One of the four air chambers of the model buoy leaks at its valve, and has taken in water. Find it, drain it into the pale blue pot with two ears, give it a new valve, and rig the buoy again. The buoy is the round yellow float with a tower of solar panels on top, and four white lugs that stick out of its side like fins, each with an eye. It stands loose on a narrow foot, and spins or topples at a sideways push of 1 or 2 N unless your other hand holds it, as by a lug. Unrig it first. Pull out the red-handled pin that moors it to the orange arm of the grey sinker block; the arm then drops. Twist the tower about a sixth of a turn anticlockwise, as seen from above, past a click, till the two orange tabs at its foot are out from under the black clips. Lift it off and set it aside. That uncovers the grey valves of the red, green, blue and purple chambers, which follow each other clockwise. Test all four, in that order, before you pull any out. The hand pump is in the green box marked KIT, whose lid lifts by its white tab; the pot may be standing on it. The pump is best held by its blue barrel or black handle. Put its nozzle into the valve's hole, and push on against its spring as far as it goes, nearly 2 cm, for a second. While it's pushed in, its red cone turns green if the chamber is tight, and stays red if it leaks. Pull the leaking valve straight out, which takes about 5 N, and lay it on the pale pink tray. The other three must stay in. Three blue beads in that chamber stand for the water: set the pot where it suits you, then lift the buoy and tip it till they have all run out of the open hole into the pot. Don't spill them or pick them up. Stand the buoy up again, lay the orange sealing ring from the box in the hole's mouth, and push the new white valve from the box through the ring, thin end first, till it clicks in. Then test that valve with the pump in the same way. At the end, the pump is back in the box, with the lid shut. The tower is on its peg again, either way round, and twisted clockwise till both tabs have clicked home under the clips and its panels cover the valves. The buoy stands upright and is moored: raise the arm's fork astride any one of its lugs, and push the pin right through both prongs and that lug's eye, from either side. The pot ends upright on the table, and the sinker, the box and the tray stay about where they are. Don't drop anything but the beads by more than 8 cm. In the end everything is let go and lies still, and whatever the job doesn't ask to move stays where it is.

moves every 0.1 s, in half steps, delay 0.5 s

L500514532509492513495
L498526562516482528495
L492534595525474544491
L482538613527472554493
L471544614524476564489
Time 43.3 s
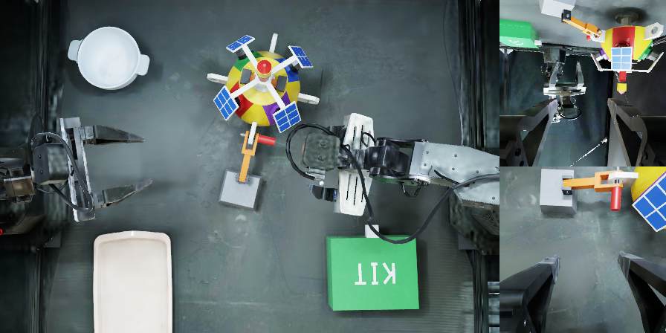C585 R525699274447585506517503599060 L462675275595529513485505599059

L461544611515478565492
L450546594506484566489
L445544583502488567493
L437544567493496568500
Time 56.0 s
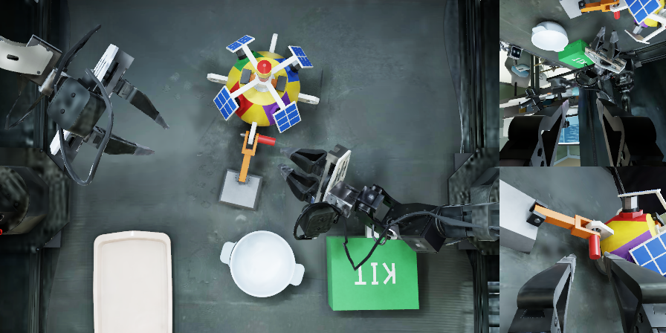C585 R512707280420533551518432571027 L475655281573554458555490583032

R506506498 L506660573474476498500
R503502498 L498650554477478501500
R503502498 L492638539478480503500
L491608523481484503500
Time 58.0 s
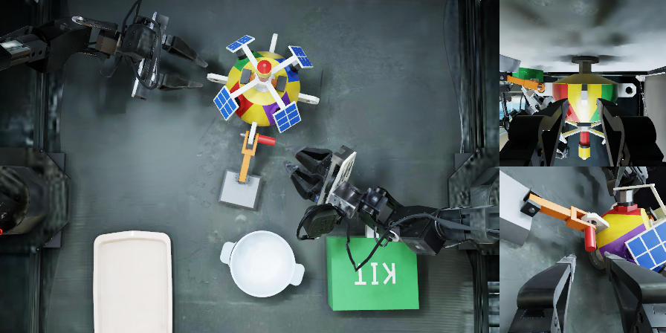C585 R514707281422531554518429568027 L481707317591533474527501596032

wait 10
R486504515 L516502499
R474512525501502497500 L530508494
R466516535 L539510493
R463522537 L545510489
R465518531 L540506492
R472516526 L534504494
R479512519 L527502496504502499494
R481510515 L522498497504502499494
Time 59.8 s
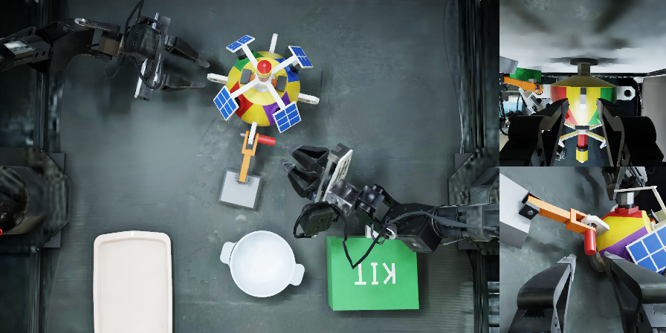C585 R512708283422532554518429568027 L484709317591533475526503597032

R488506511500502500493 L515498497502504499486
R491504508500502500493 L511496498502502499489
R494504509 L509496499502502499493
R494506509 L508496497
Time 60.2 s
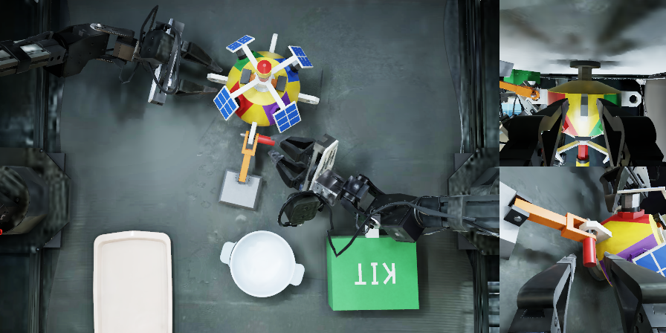C585 R507710287422532554517428567027 L489711315591533474526502596030

R496506508 L508496497
R496506508 L508494497
R498504508 L504496499
R501500504500500500479 L500498500500500500484
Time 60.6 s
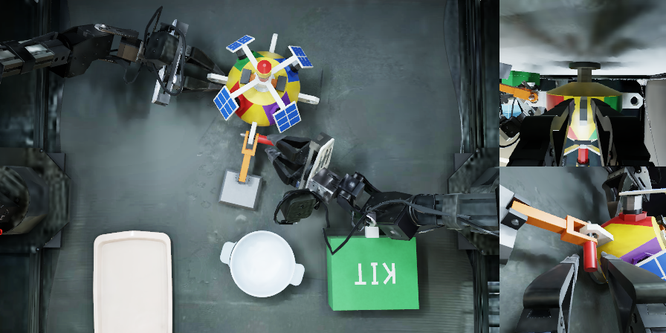C585 R506710287422532554517428567021 L489711315591534474527502596017

R501500502500500500479 L498498501500500500484
R502500499500500500487 L498498501500500500493
R501500497500500500487 L498500501500500500493
R502500499498500501487 L499498498500500500493
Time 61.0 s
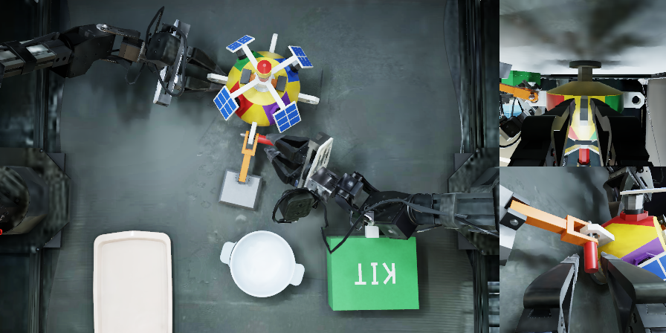C585 R506711288422532554518428567021 L490711315591533474527501596016

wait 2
R512498497
R522498493
R535498488
R546498486
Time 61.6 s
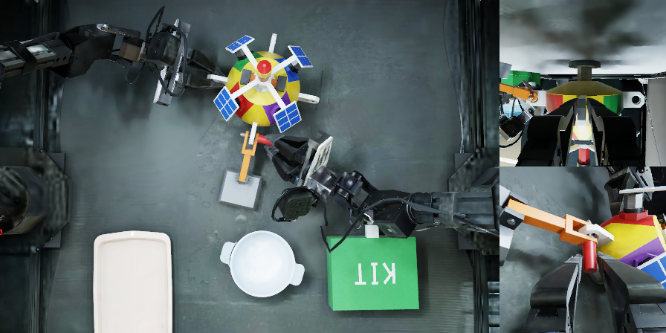C585 R506711288423532555518428568014 L490711315591533474527501596008

R545496489
R543496488
R532496490
R523494492
